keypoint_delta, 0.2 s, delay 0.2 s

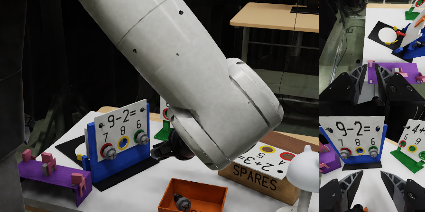R 9 517 850, -51 58 63, 78 1 63, 45. L -346 489 861, 16 89 43, 94 0 -33, 20. Camera 611, 0 42 91, 100 0 0

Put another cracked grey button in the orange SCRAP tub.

R496503524488489495491488505 L500497501504500500496500503
